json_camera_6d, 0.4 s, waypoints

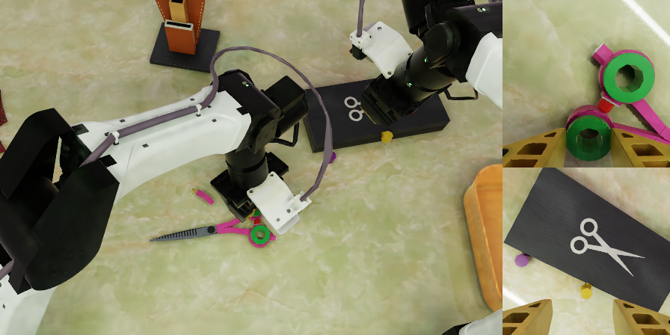R 208 -107 680, -9 11 99, 75 -65 14, 41. L 7 61 721, 11 58 81, -75 58 -31, 29. Camera 707, 4 -42 -91
{"right": {"position": [0.208, -0.107, 0.680], "rotation": [-0.659, -0.752, 0.021, 0.747, -0.650, 0.137], "gripper": 0.041}, "left": {"position": [0.007, 0.061, 0.721], "rotation": [0.650, 0.570, -0.502, -0.751, 0.581, -0.312], "gripper": 0.029}}

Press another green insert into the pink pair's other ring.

{"right": {"position": [0.208, -0.107, 0.680], "rotation": [-0.659, -0.752, 0.021, 0.747, -0.650, 0.137], "gripper": 0.042}, "left": {"position": [0.006, 0.064, 0.727], "rotation": [0.651, 0.570, -0.502, -0.751, 0.580, -0.316], "gripper": 0.000}}
